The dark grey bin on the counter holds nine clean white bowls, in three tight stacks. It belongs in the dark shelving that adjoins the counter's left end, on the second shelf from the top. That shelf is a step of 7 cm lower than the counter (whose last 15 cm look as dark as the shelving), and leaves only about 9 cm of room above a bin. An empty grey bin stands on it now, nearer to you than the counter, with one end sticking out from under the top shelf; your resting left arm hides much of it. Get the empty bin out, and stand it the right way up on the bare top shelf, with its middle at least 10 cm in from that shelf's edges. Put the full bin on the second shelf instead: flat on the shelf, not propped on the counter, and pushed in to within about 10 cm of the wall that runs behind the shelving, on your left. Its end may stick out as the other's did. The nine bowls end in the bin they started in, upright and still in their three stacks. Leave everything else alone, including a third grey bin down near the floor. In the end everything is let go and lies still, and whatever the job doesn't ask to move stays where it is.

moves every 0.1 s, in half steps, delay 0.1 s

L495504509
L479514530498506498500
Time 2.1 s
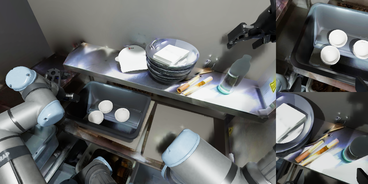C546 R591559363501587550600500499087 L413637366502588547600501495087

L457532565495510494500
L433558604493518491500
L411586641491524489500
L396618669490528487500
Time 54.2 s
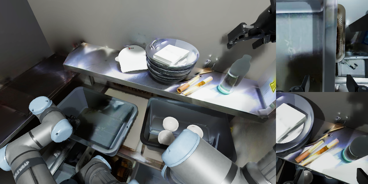C546 R591559363501587550600500499087 L409687343505599512463512408063

L502648518
L507632511500504500500
L507594505
L506558501
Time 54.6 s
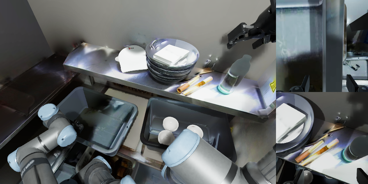C546 R591559363501587550600500499087 L409703345505599511461512409063

L504530502
L502516502
L502508502
L502504502
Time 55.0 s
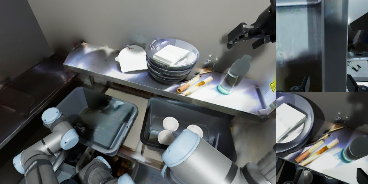C546 R591559363501587550600500499087 L410707345505599511461512409063

hold
hold
hold
L500500500500500500460
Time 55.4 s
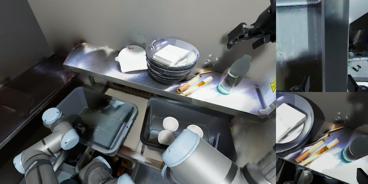C546 R591559363501587550600500499087 L410707345505599511461512409063

L500500500500500500460
L500500500500500500460
hold
L500500498500500500460
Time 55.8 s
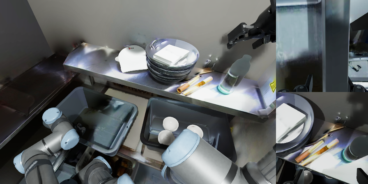C546 R591559363501587550600500499087 L410707345505599511461512409032

L500500498500500500460
L500500498500500500475
L498498498500500500476
L498498500500500500482
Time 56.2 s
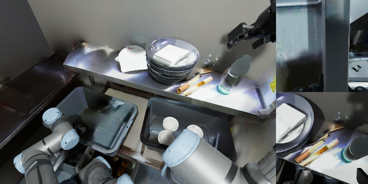C546 R591559363501587550600500499087 L410707345505599511461512409009

L498498498500500500490
L498500500500500500490
L498500500500500500490
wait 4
L502488502
L508476501498500502490
L512466503
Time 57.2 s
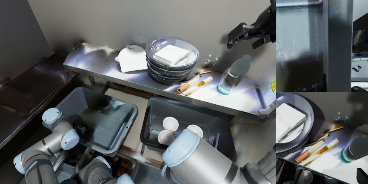C546 R591559363501587550600500499087 L410707345505599511461512409009

L512468503
L513462505498500502490
L513460507
L515456506496502502490
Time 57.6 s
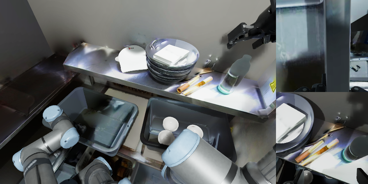C546 R591559363501587550600500499087 L412703346504599510461511409009

L515452508
L517450510
L515454508
L515454508498500502490
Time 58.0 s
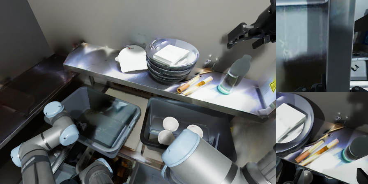C546 R591559363501587550600500499087 L414698346504600508460509409011

L515454508
L517452508498500502490
L517450508
L517450510496502502490
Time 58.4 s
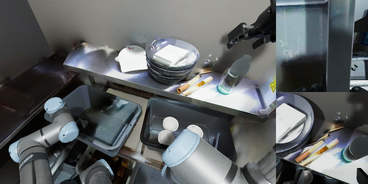C546 R591559363501587550600500499087 L416693347503600507460508409011

L517450510
L517450510
L517450508
L519450508498500502490
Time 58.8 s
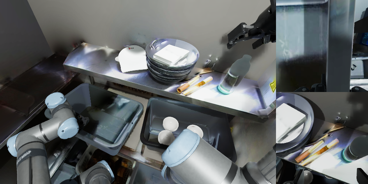C546 R591559363501587550600500499087 L418688348503600506459506409011

L519450508
L519448508498500502490
L519448508
L517448508496500502490
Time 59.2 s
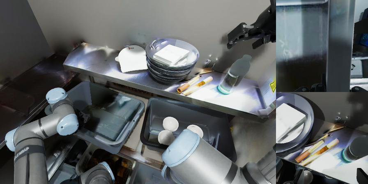C546 R591559363501587550600500499087 L420682348502600504459505409011

L517450508
L513460509
L509472507
L505482506
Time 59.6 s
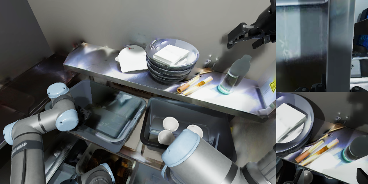C546 R591559363501587550600500499087 L422677349502600503459503409011

L502488504
L502492502
L500494502
L500494502
